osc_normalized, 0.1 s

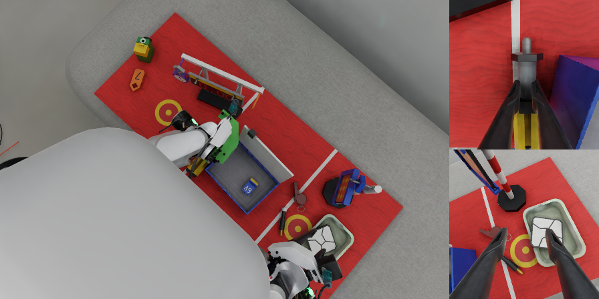R 235 -193 128, 79 -18 -59, -34 -93 -16, 39. L 258 92 36, 29 -2 -96, 3 -100 3, 13. Camera 168 -14 795, 11 11 -99, 69 -72 0

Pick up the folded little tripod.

[0.000, 0.000, 0.000, 0.000, 0.000, 0.000, -1.00, -0.008, 0.002, -0.004, 0.000, 0.000, 0.000, 1.00]
